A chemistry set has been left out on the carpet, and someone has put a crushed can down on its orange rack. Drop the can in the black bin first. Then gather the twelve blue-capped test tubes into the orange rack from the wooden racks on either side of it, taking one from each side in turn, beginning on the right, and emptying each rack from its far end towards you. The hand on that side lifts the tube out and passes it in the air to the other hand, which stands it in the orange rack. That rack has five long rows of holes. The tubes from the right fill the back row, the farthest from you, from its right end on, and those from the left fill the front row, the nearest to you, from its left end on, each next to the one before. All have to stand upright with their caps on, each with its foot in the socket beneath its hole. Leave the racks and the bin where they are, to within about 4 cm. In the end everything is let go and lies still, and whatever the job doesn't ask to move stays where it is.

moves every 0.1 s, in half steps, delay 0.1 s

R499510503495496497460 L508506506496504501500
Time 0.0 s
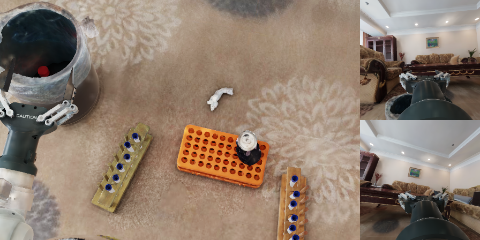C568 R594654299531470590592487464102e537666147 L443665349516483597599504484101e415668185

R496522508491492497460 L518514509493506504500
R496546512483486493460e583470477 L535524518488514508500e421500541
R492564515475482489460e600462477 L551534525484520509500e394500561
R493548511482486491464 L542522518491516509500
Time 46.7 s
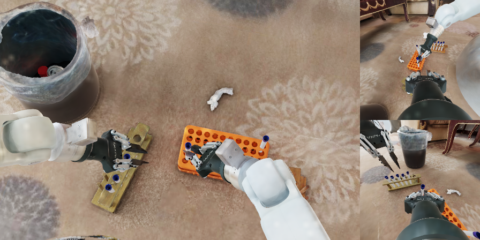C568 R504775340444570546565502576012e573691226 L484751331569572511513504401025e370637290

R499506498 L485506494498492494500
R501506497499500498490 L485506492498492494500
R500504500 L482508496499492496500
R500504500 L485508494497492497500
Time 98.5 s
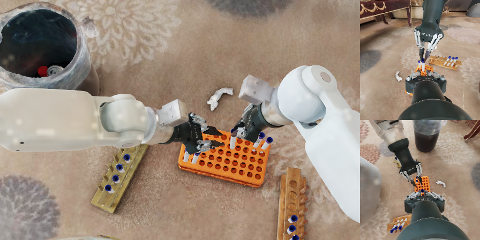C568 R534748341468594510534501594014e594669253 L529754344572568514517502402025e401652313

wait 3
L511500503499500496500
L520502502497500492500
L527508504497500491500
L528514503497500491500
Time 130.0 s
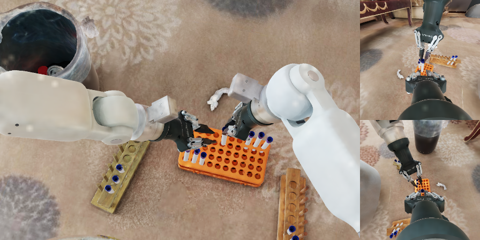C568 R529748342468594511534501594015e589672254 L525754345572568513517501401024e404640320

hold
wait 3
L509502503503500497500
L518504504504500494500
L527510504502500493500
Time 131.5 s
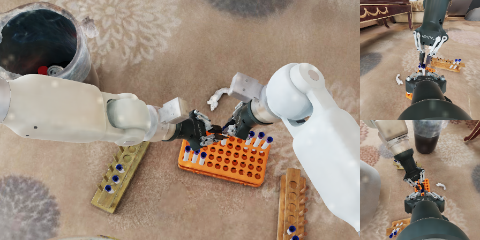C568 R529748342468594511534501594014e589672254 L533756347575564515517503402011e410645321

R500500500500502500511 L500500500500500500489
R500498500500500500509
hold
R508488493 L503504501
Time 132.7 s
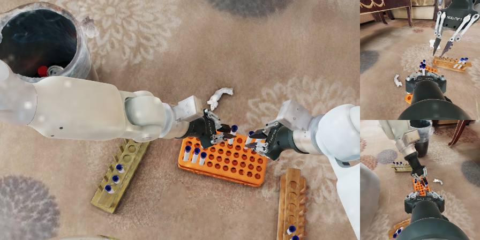C568 R543748334457587525548499587024e597676230 L539764351573567514517502401011e419651321

R535514480511518520500 L523534524499498503490
R546524472507516515500 L525530517
R535518480506512513500 L515518518501500502490
R532516483506512511500 L509516514
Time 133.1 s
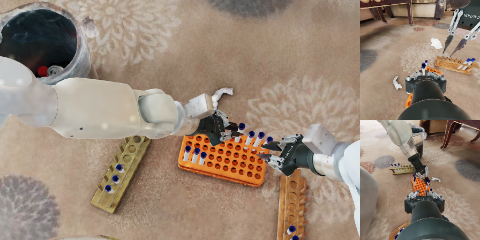C568 R548751331451580534556499583024e596679217 L544769354572568514517502401011e426654321

R534518482503512509500 L509512509501500502490
R525514485503510508500 L508512506
R522512491502508506500 L508508506
R516510491501504504500 L506506504
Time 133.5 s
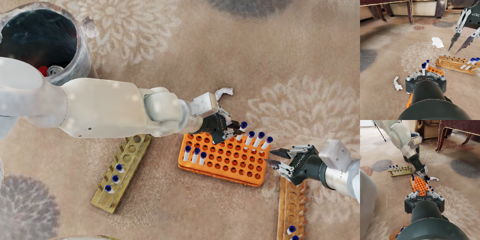C568 R553753328447574541562501578024e595679209 L545772356571569514517503401011e430656321

R518508492501504504500 L505504503
R516508492503506503500 L505504503498500501490
R518510492503506503500 L507504502
R514510491501504504500 L508504504
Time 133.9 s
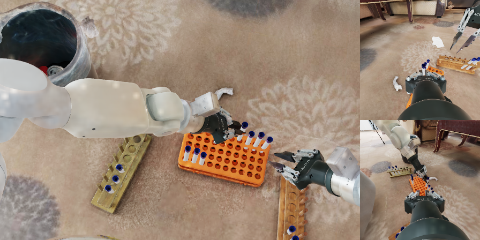C568 R555754327447572545565501576024e595679207 L546773357571569514517502401011e431656321

R513506496 L503502503
R508504497
R504502499
R504502499
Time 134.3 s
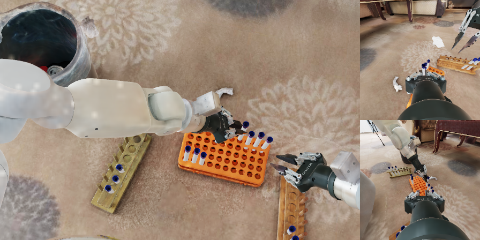C568 R557755326446571546566501575024e595679205 L547774357571569514517502401011e432657321

R504502499
R504502499
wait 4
L502508499
L502516499
L501526497
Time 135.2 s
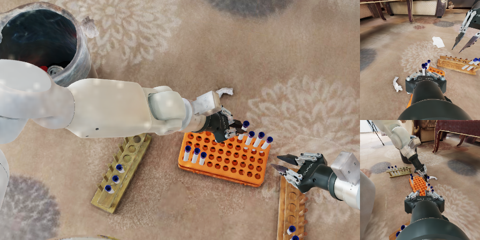C568 R557755326446571546566501575024e595679205 L547774357571569514517502402011e433657320

L499530498
L497534499
L496536499
L495526497
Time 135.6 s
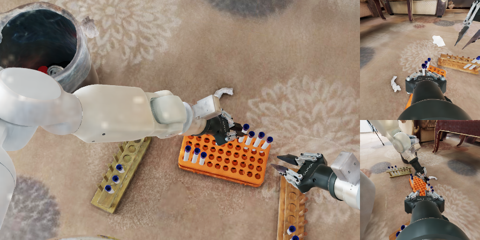C568 R557755326446571546566501575024e595679205 L548779357571569514517502402011e435660319

L495522497
L497522499
L499524496e508522485
L497520497e504518486
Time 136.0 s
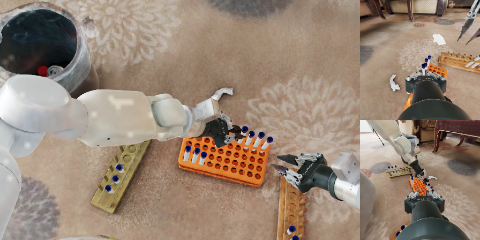C568 R557755326446571546566501575024e595679205 L547783357571569514517502401011e438663317

L497516499
L500514500
L499516498
L499514498
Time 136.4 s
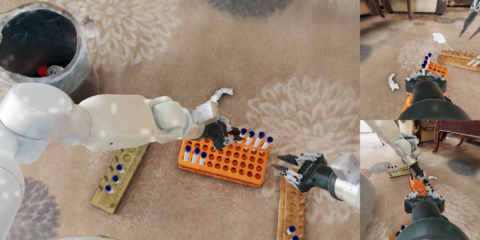C568 R557755326446571546566501575024e595679205 L547786357571569514517502402011e439666315

L497510499
hold
hold
hold
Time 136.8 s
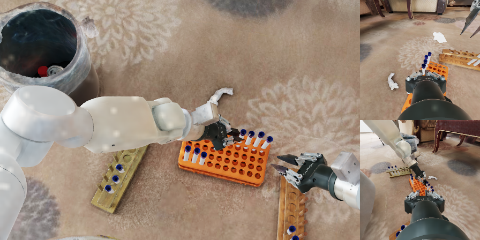C568 R557755326446571546566501575024e595679205 L547788357571569514517502402011e440667314

hold
L499502498500500500514
L499500498499500498514
L500500500499500498512
L498498501
L489488499
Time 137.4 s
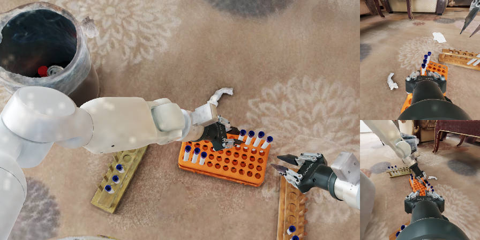C568 R557755326446571546566501575024e595679205 L547788357571569513517501401024e439666314

L480476496
L454454494501504504500
L441434486501508508500
L431424483499514511500
